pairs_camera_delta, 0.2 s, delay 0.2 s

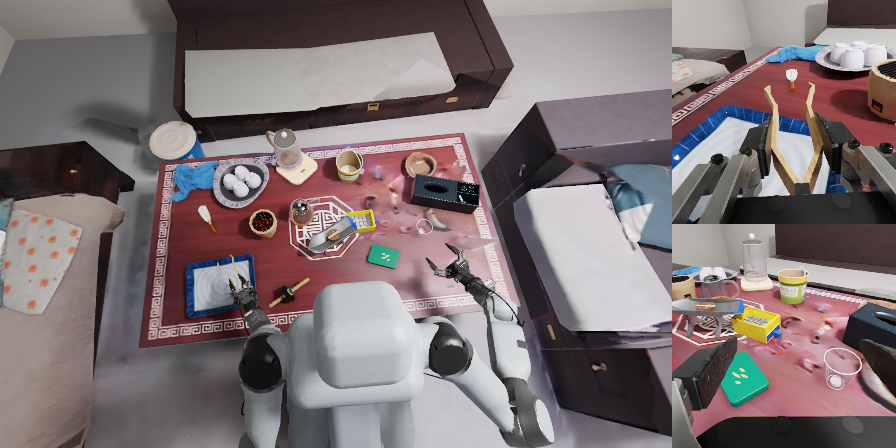R 387 103 1243, -57 -63 53, 81 -55 22, 100. L -405 217 1282, -56 -61 56, 82 -53 24, 35. Camera 1411, 0 -37 -93

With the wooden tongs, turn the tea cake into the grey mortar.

R: position x=+0 y=+0 z=+0 rotation rx=+0.1 ry=+0.0 rz=+0.0 grip=+1 | L: position x=-83 y=+58 z=+45 rotation rx=+1.5 ry=-11.0 rz=-27.1 grip=-2
